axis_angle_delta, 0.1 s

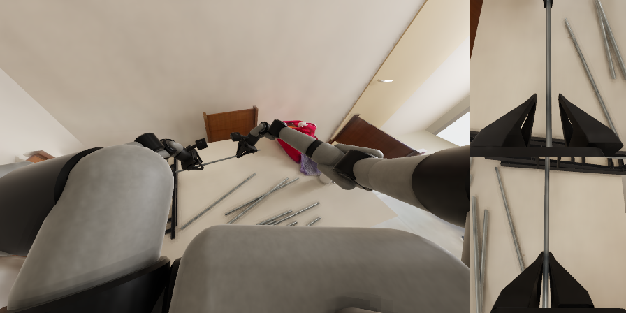R 539 42 116, -22 55 -81, 93 37 -1, 9. L 469 221 119, 21 -51 -84, -93 -37 -1, 38. Base. Camera 68 61 599, 69 0 -72, 2 -100 2

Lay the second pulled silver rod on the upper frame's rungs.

right position: 0.0 0.0 0.0; gripper: 0.0
left position: 0.0 -0.2 -0.2; rotation: -0.78 0.59 -0.24 0.2; gripper: 0.0
base: 0.0 0.0 0.0
